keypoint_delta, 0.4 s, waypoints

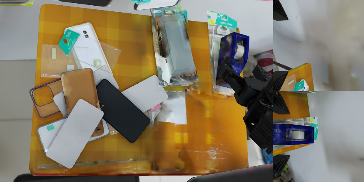R 516 817 273, 13 65 75, 98 0 -18, 87. L -154 738 212, 17 59 79, 98 -2 -19, 103. Camera 903, 26 94 21, 96 -27 0

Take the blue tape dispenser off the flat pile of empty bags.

R503534520518499498485498503 L500500500
